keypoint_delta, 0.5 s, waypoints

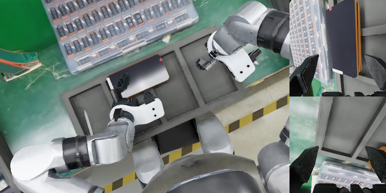R 139 647 135, -1 100 0, -74 0 -67, 82. L -68 648 44, 7 75 66, 21 63 -74, 81. Camera 741, -6 100 4, 100 6 0

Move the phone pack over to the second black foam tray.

R500500500503500503497500497 L479558439529421608547350522
